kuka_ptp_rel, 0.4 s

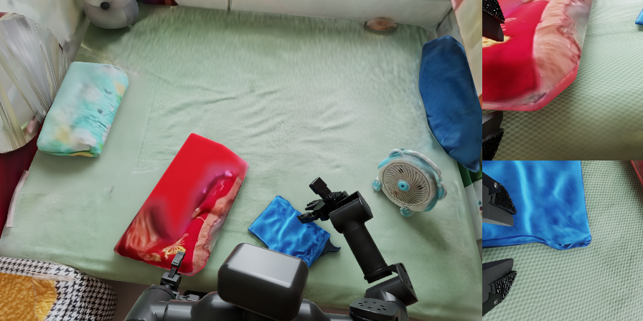R joints -24 -33 32 -86 0 54 55, 445 -199 42, 11 45 -89, 79 -59 -20, 43. L joints 53 22 1 -113 -76 -1 -7, 207 273 22, 72 -13 -68, -67 12 -73, 82. Camera 27 52 1344, 44 2 -90, 9 -100 2

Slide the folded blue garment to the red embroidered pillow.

R: PTP_REL {A1 0.15, A2 0.35, A3 0.08, A4 1.01, A5 0.10, A6 -0.94, A7 -0.31}
R: GRIP(41.5)
L: PTP_REL {A1 -0.73, A2 1.19, A3 -1.16, A4 0.01, A5 0.75, A6 1.40, A7 -0.30}
